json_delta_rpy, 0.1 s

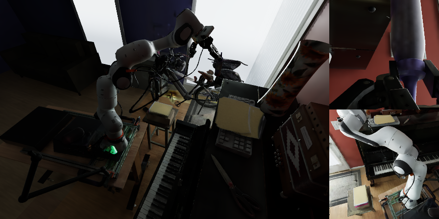R 367 -648 701, 6 -74 -67, 100 6 2, 32. Camera -556 -518 1102, 69 17 -70, 23 -97 0

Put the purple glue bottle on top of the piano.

{"arm": {"position": {"x": -6.3, "y": -5.1, "z": 1.9}, "rotation": {"roll": -0.1, "pitch": 0.0, "yaw": 0.2}, "grip": 0.25}}
